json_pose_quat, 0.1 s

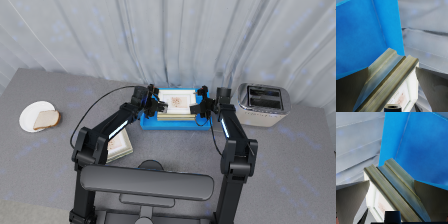R 572 -167 143, 54 55 -64, -63 -24 -74, 73. L 565 35 140, 64 -40 -66, 66 -14 74, 73. Camera 71 -45 1000, 44 2 -90, 7 -100 2
{"right": {"position": [0.572, -0.167, 0.143], "rotation": [0.411, -0.781, 0.459, -0.104], "gripper": 0.073}, "left": {"position": [0.565, 0.035, 0.140], "rotation": [0.384, 0.740, 0.529, 0.158], "gripper": 0.073}}

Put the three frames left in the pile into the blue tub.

{"right": {"position": [0.567, -0.112, 0.129], "rotation": [0.456, -0.783, 0.422, -0.042], "gripper": 0.072}, "left": {"position": [0.560, -0.017, 0.133], "rotation": [0.427, 0.754, 0.488, 0.106], "gripper": 0.072}}
